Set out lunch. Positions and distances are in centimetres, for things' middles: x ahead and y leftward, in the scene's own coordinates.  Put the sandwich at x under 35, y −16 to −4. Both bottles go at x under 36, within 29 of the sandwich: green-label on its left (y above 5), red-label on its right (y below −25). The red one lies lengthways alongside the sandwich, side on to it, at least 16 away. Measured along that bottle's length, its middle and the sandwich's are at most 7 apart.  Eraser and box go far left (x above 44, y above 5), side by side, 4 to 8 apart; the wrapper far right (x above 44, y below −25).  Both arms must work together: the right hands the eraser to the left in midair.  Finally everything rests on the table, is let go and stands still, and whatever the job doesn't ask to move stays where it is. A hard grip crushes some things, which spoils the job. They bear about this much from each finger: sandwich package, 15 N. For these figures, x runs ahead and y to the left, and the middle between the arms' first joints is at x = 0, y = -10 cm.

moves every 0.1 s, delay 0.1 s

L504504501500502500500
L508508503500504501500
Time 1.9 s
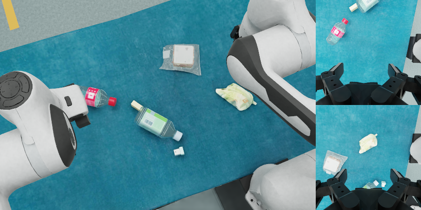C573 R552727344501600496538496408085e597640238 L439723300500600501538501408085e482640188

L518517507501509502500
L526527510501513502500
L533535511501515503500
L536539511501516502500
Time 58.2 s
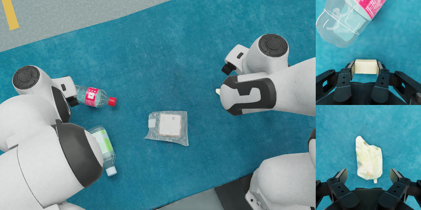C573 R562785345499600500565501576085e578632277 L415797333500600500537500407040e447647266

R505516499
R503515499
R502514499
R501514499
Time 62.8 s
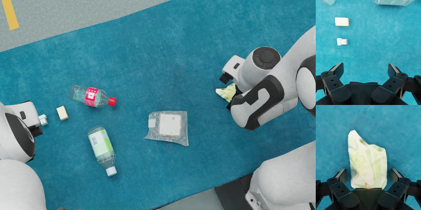C573 R564800345500600500565500576085e579638302 L399763302499600499539500408085e461632227

Re505500502 L501479446
Re505500502 L503480450
L507484459501502498500
R502500500 L509487465501503498500
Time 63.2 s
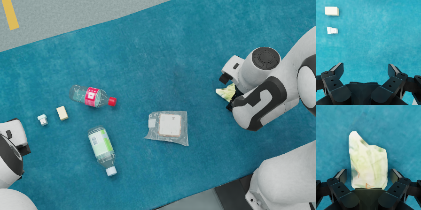C573 R563800345500600500564500576085e579638302 L395758289499600499539500408085e466632218

L510489469501503498500
L510491472500503499500
L510492474500503499500
L510493477500503498500
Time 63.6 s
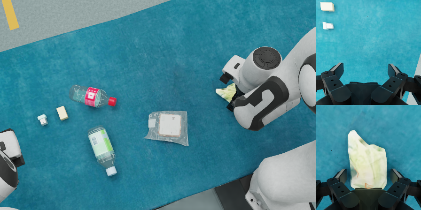C573 R564800345500600500565500576085e580638302 L393755283499600500539500408085e469632213

L511494480500503498500
L511495481500503498500
L511495482500503498500
L511495481500503498500
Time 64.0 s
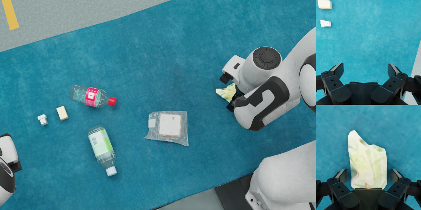C573 R564800345500600500565500576085e580638302 L392753280499600500539500408085e471633211

L511495482500503498500
L512496484500503498500
L513497487500503498500
L514498488500503498500
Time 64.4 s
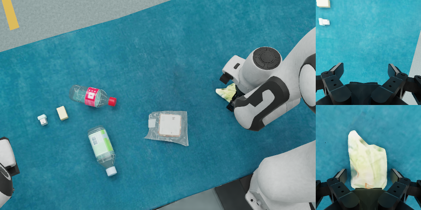C573 R564800345500600500565500576085e580638302 L392753277499600500539500408085e472633210

L514499489500502498500
L512498491
L508498494
L505498498
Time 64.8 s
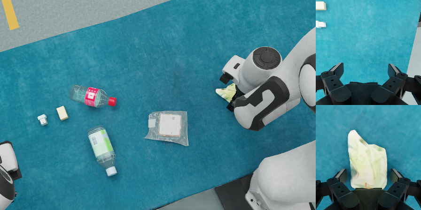C573 R564800345500600500565500576085e580638302 L394753275500600499538499407085e474633207

L502499500
hold
L499501502
L499501502
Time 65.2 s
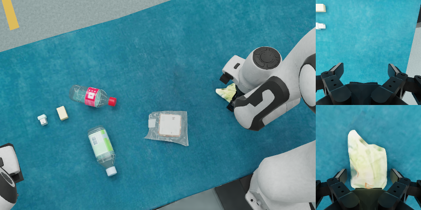C573 R564800345500600500565500576085e580638302 L395752274500600500537500407085e476634206

L499501502
L498501502
L498501502
L498501501
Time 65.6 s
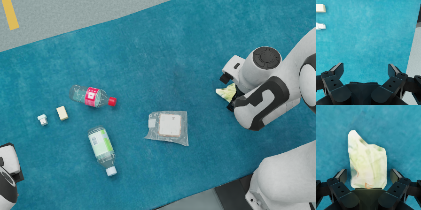C573 R564800345500600500565500576085e580638302 L396752274500600500537500407085e476634206

L498501502
L498501502
L498500502
L498499502
L498499502
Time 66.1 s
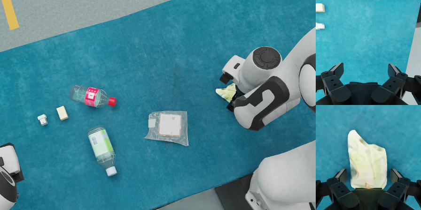C573 R564800345500600500565500576085e580638302 L395752274501600499537499407085e475634206

L499499502
hold
hold
hold
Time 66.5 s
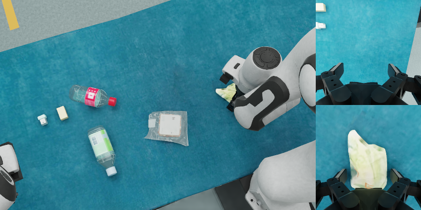C573 R564800345500600500565500576085e580638302 L395752275501600500537499407085e475634207

hold
R500500500500500500460
R500500500500500500460
R500500500500500500460
R501500500500500500460
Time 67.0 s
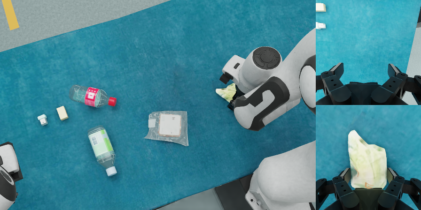C573 R564800345500600500564500576069e580638302 L395752275501600500537499407085e475634207

R501502499500500500460
R501502499500500500460
R500502499500500500460
R500502499
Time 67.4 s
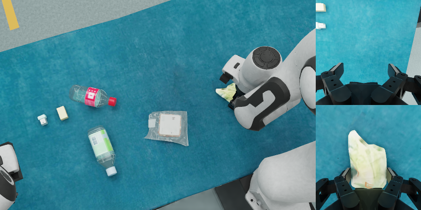C573 R564799345500600500564499576068e580638301 L395752275501600500537499407085e475634207

R500502499
R500502499
R500502499
R500497499
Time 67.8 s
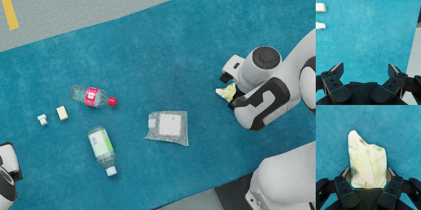C573 R564799345501600500564499577068e580638301 L395752275501600500537499407085e475634207

R500492499
R500479499
R502467500
R504463500
R508465498502498499490
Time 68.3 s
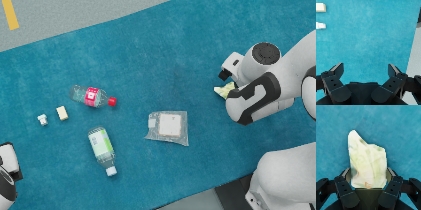C573 R562796346499600498566502575068e580636297 L395752275501600500537499407085e475634207

R509474495502497498490
R509484494502498498490
R506491494
R504495494
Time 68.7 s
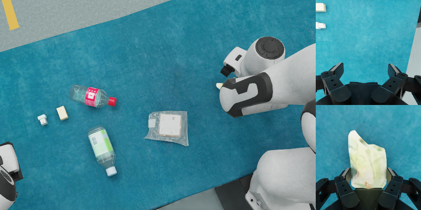C573 R563790346500600499566501575067e577634286 L395752275501600500537499407085e475634207

R503496495
R503496496
R503496497
R503496498
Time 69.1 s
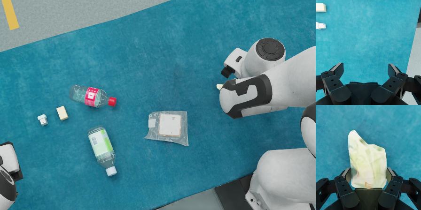C573 R563789345500600499565501576067e576633284 L395752275501600500537499407085e475634207

R503498499
R502499500
hold
hold
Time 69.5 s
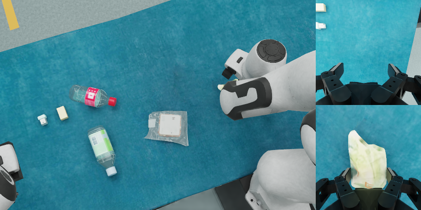C573 R564788345501600500565499576067e576633282 L395752275501600500537499407085e475634207

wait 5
R495501505
R491501509
R481501518
R473501527
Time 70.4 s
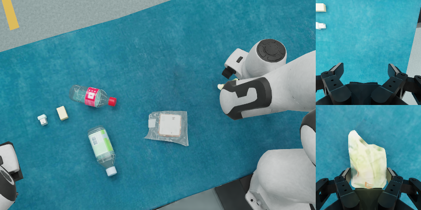C573 R563788345501600501564499577067e576633282 L395752275501600500537499407085e475634207

R466502533
R462503537
R461505538
R461506538498502502490
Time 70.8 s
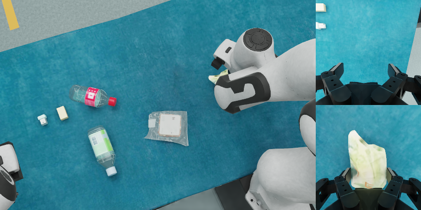C573 R555786354501600502563498578067e576634287 L395752275501600500537499407085e475634207

R461507537498502502490
R460507537
R459507536
R459507536
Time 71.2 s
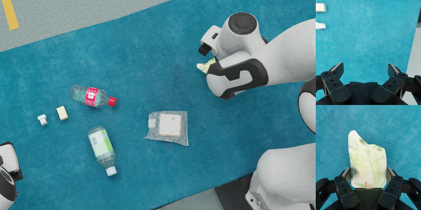C573 R546786364500600501563499578067e577636296 L395752275501600500537499407085e475634207

R460509537
R462512537
R473512528
R476518525
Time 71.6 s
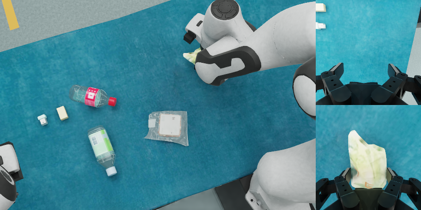C573 R535786374499600501563500578067e577640305 L395752275501600500537499407085e475634207

R480521523
R481522522
R485519517
R490521512
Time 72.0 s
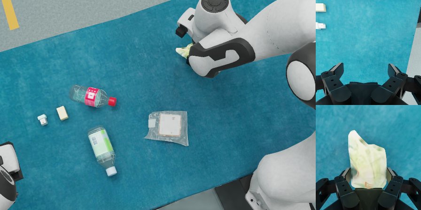C573 R530789379499600500563501577067e576644312 L395752275501600500537499407085e475634207

R494521509
R496521507
R496520506
R496518506
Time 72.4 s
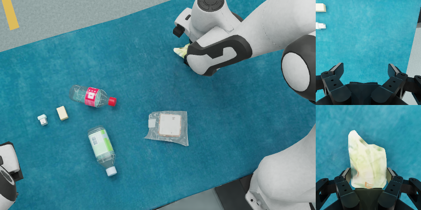C573 R529792380499600499563502577067e575646316 L395752275501600500537499407085e475634207

R495517506
R495517506
R495517506
R495515506
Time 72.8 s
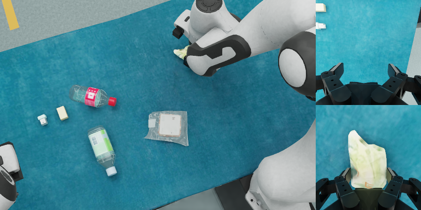C573 R529795380500600498563502577067e575648318 L395752275501600500537499407085e475634207

R495513507
R495511507503502500490
R495509507503502500490
R495509506503501500490
